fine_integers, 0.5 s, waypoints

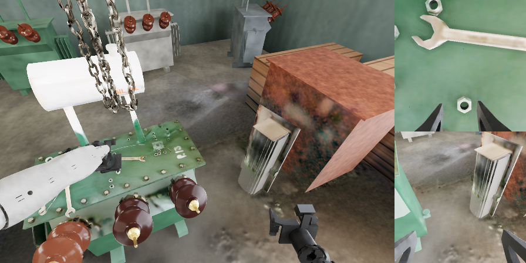R 440 -235 140, 92 2 -39, 1 -100 -2, 89. L 688 429 35, 35 6 -94, 16 -99 0, 35. Base. Camera 158 59 775, 72 -1 -69, 0 -100 1
43954,-23499,13976,-25995,-5,-17240,8892,68824,42926,3475,-30523,-2393,-5539,3505,0,0,0

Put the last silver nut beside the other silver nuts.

43934,-23501,13979,-25996,-4,-17239,8892,68413,42459,1333,-30530,-2281,-5427,3676,0,0,7
